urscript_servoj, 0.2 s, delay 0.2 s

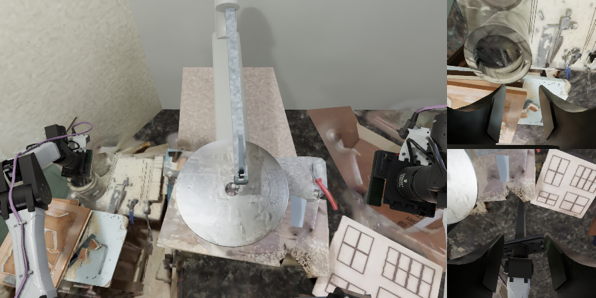R joints -19 72 82 -80 -1 -3, 210 -381 615, 35 -9 -93, -26 -97 0, 58. L joints 17 173 124 -30 4 20, 480 457 141, 20 -1 -98, -6 -100 0, 46. Camera 51 -49 1184, 45 -2 -89, -4 -100 1
servoj([-0.3276, 1.2506, 1.4394, -1.3903, -0.0228, -0.0598]) # right
rq_move(86) # right
servoj([0.2899, 3.0167, 2.1565, -0.5206, 0.0708, 0.3480]) # left
rq_move(119) # left

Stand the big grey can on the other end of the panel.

rq_move(85) # right
servoj([0.2674, 3.1801, 2.3344, -0.5452, 0.0694, 0.3401]) # left
rq_move(122) # left
